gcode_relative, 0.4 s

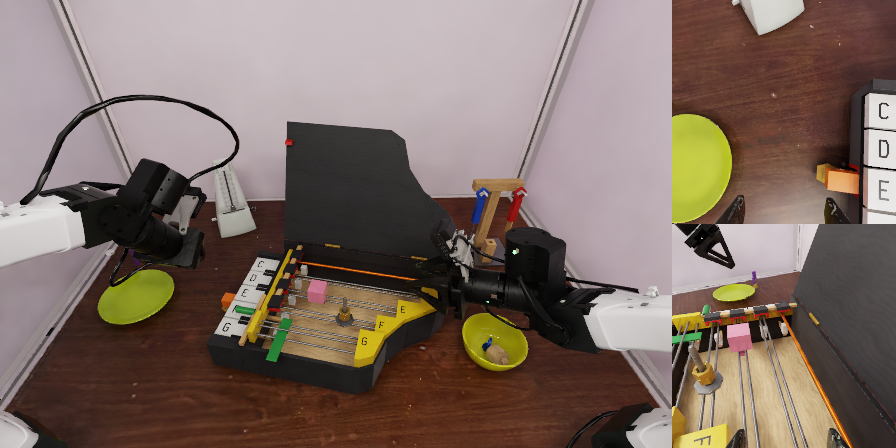R 265 -151 170, 46 85 -26, 88 -48 -1, 45. L 339 269 165, 58 -4 -81, -15 -99 -6, 47. Camera -163 -8 630, 78 -1 -62, -2 -100 -1

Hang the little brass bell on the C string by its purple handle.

T1 G91 G1 X0.0 Y0.0 Z0.0 A0.0 B0.0 C0.0 S45.4
T2 G91 G1 X23.8 Y54.0 Z-10.8 A-1.1 B-2.8 C8.7 S47.0
